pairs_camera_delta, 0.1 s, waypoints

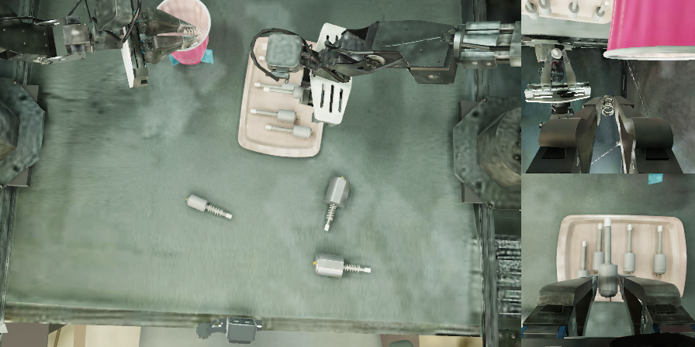R 73 -134 869, -37 13 92, 11 -98 19, 21. L -111 -220 818, 94 -15 29, -21 -96 18, 10. Camera 930, 0 -19 -98

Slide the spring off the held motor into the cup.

R: position x=+9 y=+1 z=+40 rotation rx=+0.1 ry=-0.6 rz=-0.8 grip=-12 | L: position x=-14 y=-20 z=+13 rotation rx=-0.8 ry=-1.9 rz=-2.5 grip=-10
